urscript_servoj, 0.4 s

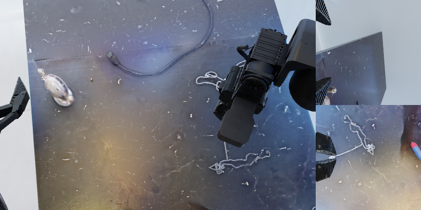R joints -78 -52 84 -111 5 1 85, 394 -145 110, -10 8 -99, 54 84 1, 7. L joints -6 8 20 -109 -4 36 -40, 588 328 117, 92 -27 -29, -29 -96 0, 95. Camera 206 40 899, 30 -5 -95, -17 -99 0
servoj([-1.3527, -0.9011, 1.4619, -1.9352, 0.0840, 0.0214, 1.4894]) # right
rq_move(235) # right
servoj([-0.1066, 0.1390, 0.3566, -1.9052, -0.0724, 0.6305, -0.7011]) # left
rq_move(0) # left

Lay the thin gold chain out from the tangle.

servoj([-1.3506, -0.8730, 1.5234, -1.8574, 0.2337, -0.2516, 1.4333]) # right
rq_move(186) # right
